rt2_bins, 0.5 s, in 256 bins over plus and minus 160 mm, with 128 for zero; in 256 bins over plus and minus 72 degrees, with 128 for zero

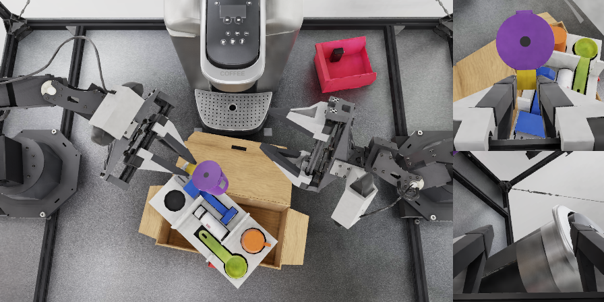R 12 -56 298, 33 94 -5, 54 -14 83, 63. L -39 77 283, -39 -78 -49, -90 44 0, 16. Camera -165 1 815, 27 2 -96, 1 -100 -2

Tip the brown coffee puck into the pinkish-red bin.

0 99 133 123 138 160 128 25 128 128 129 127 127 128 253
